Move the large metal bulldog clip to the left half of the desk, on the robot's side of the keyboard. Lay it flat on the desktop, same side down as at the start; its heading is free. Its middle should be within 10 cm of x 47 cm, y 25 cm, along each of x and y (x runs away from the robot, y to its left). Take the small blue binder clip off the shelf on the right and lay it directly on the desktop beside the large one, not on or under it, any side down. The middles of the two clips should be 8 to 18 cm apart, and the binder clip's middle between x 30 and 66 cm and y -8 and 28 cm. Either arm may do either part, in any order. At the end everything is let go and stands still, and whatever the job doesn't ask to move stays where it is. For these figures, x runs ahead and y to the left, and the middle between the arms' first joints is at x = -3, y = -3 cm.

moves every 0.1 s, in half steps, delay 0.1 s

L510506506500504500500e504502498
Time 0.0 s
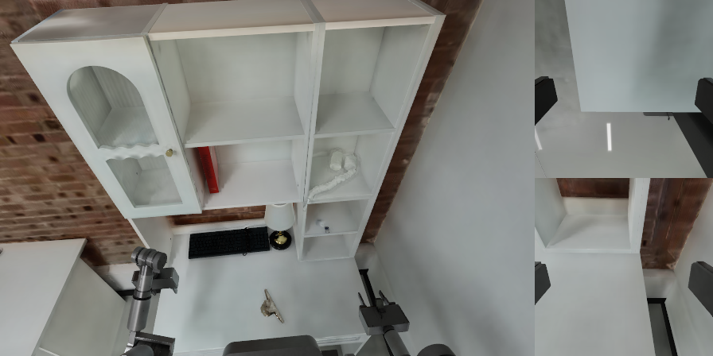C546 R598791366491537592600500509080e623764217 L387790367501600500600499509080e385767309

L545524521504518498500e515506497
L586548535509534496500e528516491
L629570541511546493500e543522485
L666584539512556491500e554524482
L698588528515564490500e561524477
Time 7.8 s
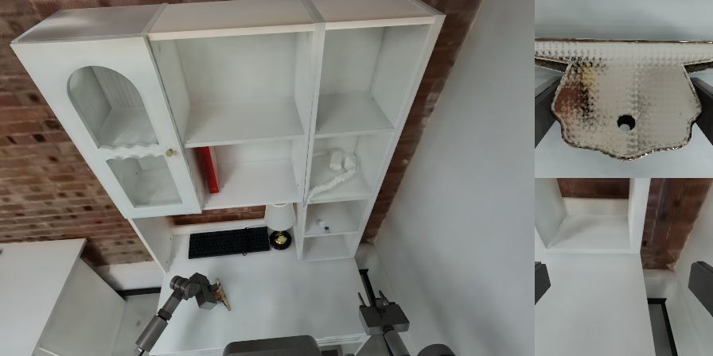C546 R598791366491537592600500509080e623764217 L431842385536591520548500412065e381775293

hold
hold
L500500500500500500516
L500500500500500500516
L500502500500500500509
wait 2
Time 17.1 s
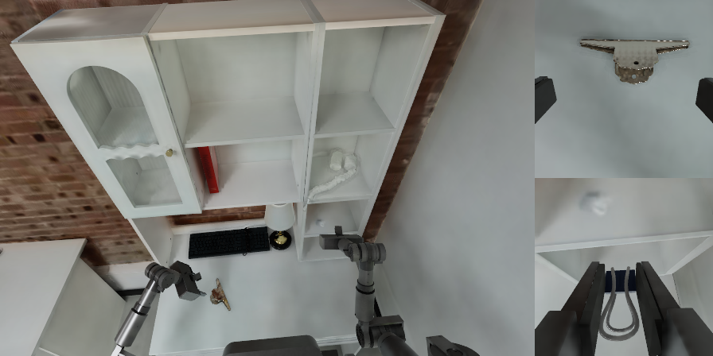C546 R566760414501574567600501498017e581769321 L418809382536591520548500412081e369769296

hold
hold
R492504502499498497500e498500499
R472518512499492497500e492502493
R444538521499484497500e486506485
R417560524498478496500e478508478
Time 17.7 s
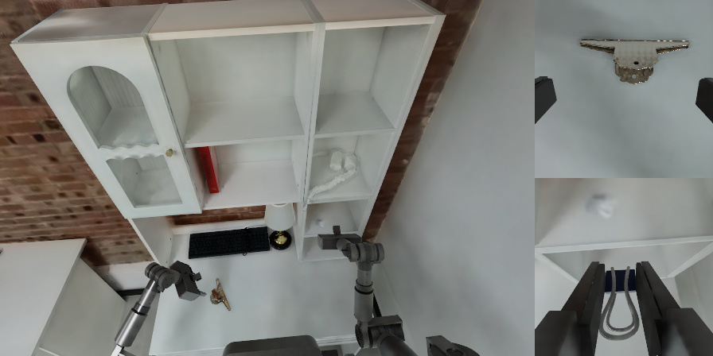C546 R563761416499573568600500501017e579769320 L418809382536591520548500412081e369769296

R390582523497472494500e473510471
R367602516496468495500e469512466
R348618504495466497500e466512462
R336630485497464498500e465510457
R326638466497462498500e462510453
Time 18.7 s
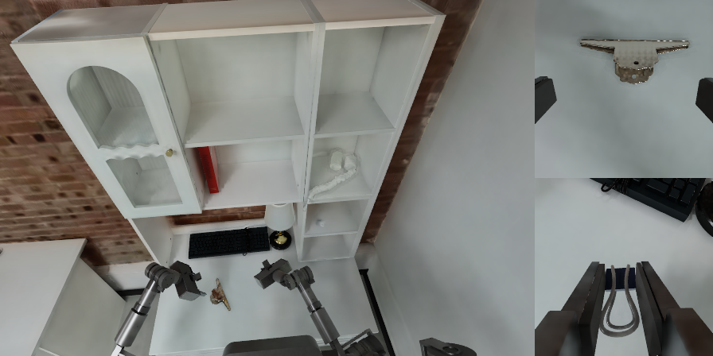C546 R485821406463574556581497558017e563774301 L418809382536591520548500412081e369769296

R401594402496480502500e474500465
R423572417498484503500e479498472
R446550437499488502500e485498478
R471530463500494500500e491500488
R488510484e498500496
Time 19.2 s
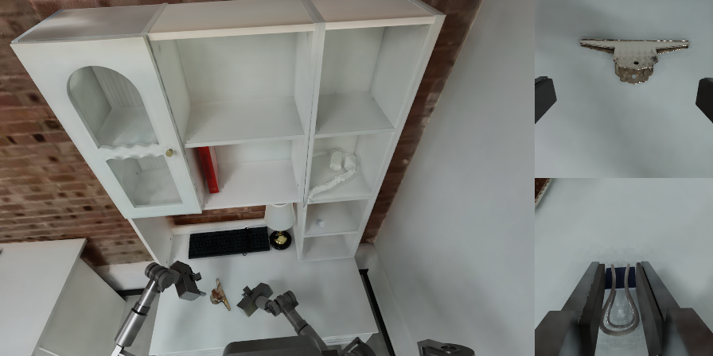C546 R464841386453574549572500570017e557774293 L418809382536591520548500412081e369769296

R498502496
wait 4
R500502500
R501506498499498502500
R500506500
R502506501e517504519
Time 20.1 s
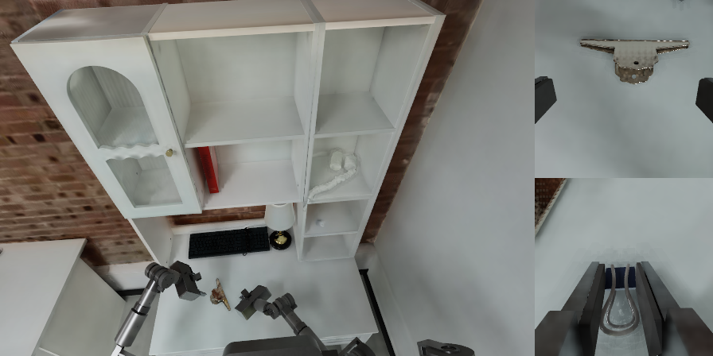C546 R462842383452574547571501570017e557774293 L418809382536591520548500412081e369769296

Re518504522
R504502505
R502504504
R502504501
R502504501
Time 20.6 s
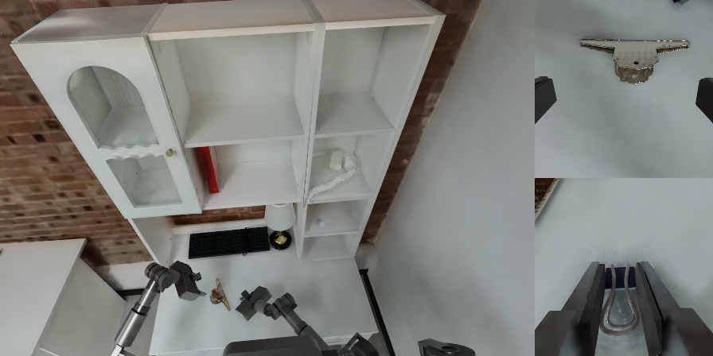C546 R462844383452574547571501571017e560775295 L418809382536591520548500412081e369769296

Re514502520
R500502500e515502522
R504504505
R501504503
hold
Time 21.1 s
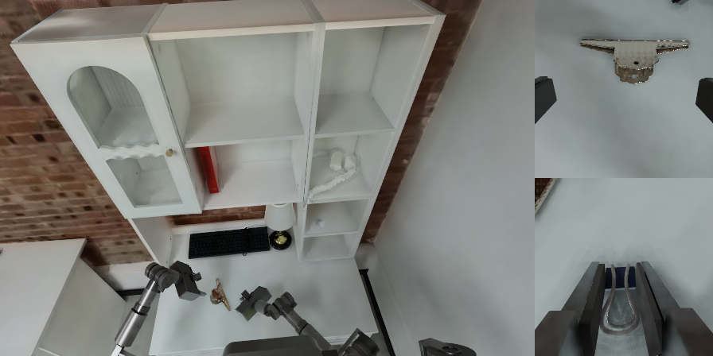C546 R462844383451574547570501571017e562775298 L418809382536591520548500412081e369769296

R500500500
hold
hold
hold
R500500500
R500498500
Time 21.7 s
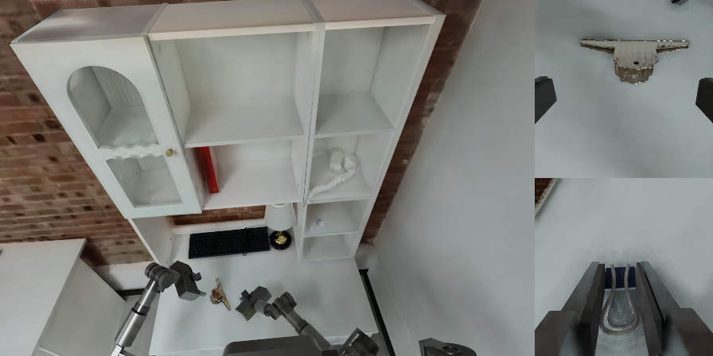C546 R462844383451573547571501571017e562775298 L418809382536591520548500412081e369769296

R500498500500500500519
R500498500500500500520
R500498500500500500506
hold
hold
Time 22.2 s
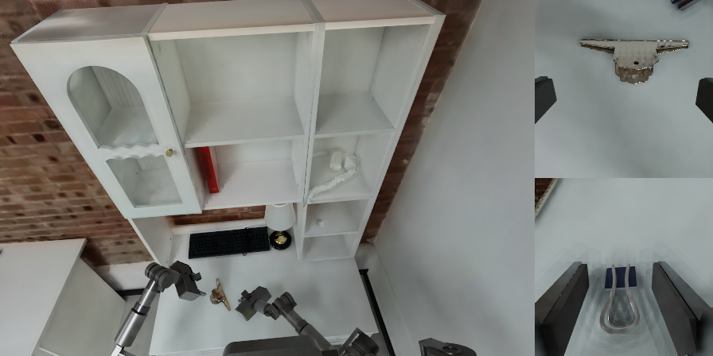C546 R462844383451574547571501571036e562775298 L418809382536591520548500412081e369769296

hold
R504480498500500500516
R506462494500500500516
R513430485502500501532
R523404476500500500528e537518491
R528398475502500501509e540516498
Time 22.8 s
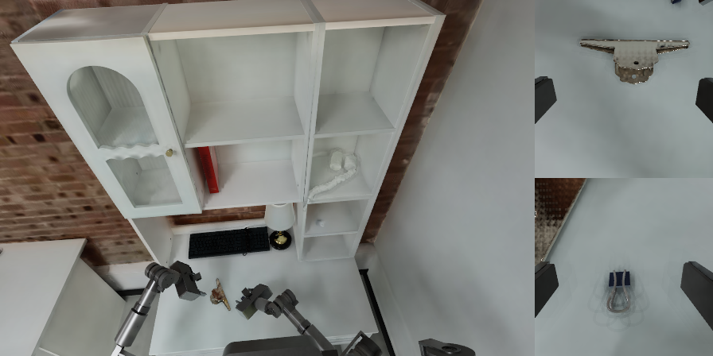C546 R464832381452574547570501571076e564776296 L418809382536591520548500412081e369769296

R533404475
R517444487
R504488498
hold
hold
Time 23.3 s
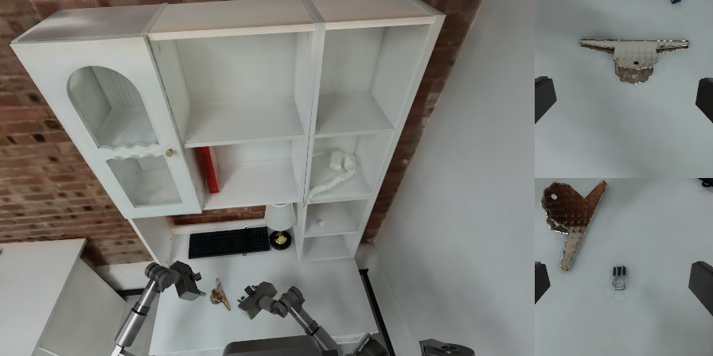C546 R469817376451573548570500571080e569779295 L418809382536591520548500412081e369769296

hold
hold
hold
hold
hold
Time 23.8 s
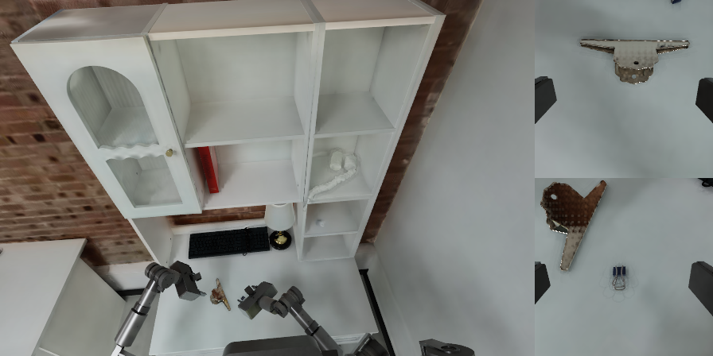C546 R469817377451573548570500571080e569779295 L418809382536591520548500412081e369769296

hold
hold
hold
hold
hold
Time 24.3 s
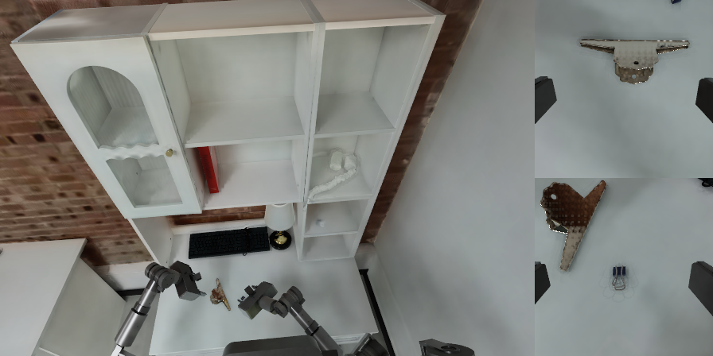C546 R469817377451573548570500571080e569779295 L418809382536591520548500412081e369769296

done
